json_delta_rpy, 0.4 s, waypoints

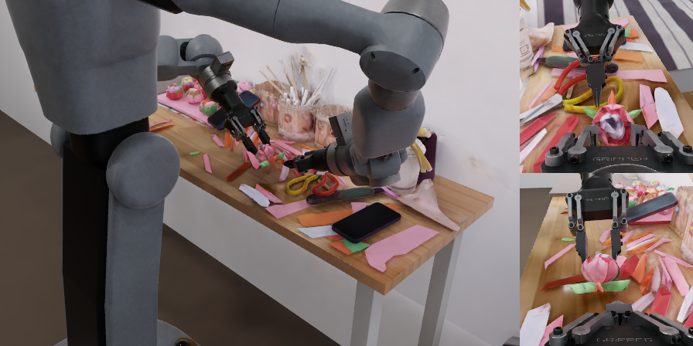R 354 -136 45, 11 89 -45, 99 -12 0, 0. L 341 -77 57, -6 -81 -58, -99 13 -8, 35. Camera -479 -906 662, 61 62 -49, 72 -70 0

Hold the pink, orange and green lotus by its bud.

{"right": {"rotation": {"roll": -0.1, "pitch": 0.0, "yaw": -0.1}}, "left": {"position": {"x": 2.9, "y": 4.0, "z": -24.2}, "rotation": {"roll": -10.3, "pitch": -4.4, "yaw": 0.0}, "grip": 0.31}}
